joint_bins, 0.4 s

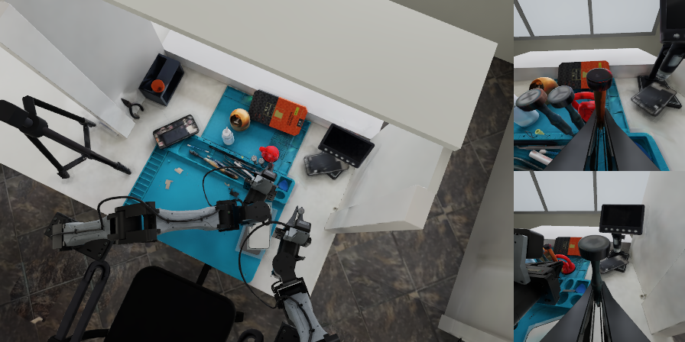R joints 44 96 27 55 35 8, 355 -193 138, 97 14 -19, 14 -99 -1, 10. L joints -59 150 110 18 -57 -18, 448 -64 85, 98 1 -21, 0 -100 -1, 9. Camera 236 -111 1098, 18 8 -98, 42 -91 0

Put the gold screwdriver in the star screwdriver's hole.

128 128 128 128 128 128 0 128 131 127 127 128 126 0
